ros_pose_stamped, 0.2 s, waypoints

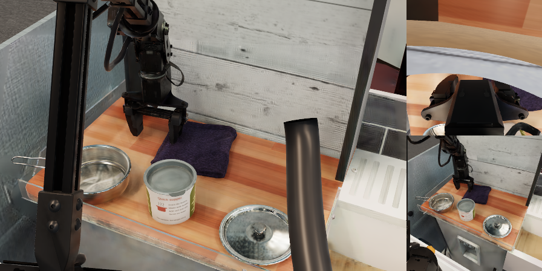R 353 151 21, 0 0 -100, 19 -98 0, 49. Camera -146 -196 462, 70 38 -60, 47 -88 0
pose: {position: {x: 0.3533, y: 0.1508, z: 0.0209}, orientation: {x: -0.996, y: -0.094, z: 0.001, w: 0.000}}
gripper: {position: 0.0494}

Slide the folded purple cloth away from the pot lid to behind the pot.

pose: {position: {x: 0.3553, y: 0.1365, z: 0.0298}, orientation: {x: -0.996, y: -0.094, z: 0.002, w: 0.001}}
